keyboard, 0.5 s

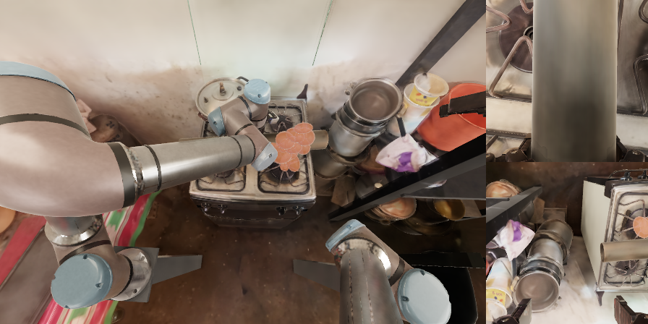R 463 338 275, 0 88 48, -100 -1 3, 87. L 30 713 415, 0 100 0, -6 0 100, 81. Camera 861, -2 90 43, 100 2 0

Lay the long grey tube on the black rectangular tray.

L> a26 r46 s21 x40
